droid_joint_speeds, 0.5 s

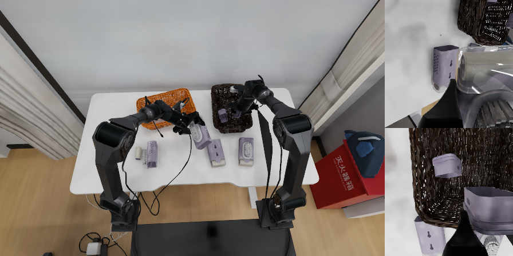R joints 10 117 -90 5 58 10, 422 -188 158, 10 9 -99, 1 -100 -9, 43. L joints -24 109 -68 -58 44 6, 335 14 183, 6 -70 -72, 18 -70 69, 71. Camera -148 47 1014, 50 -2 -87, -1 -100 1

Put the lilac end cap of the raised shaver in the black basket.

[0.00, 0.31, -0.01, -0.05, -0.20, 0.02, 1.00, 0.00, 0.00, 0.00, 0.00, 0.00, 0.00, 0.70]
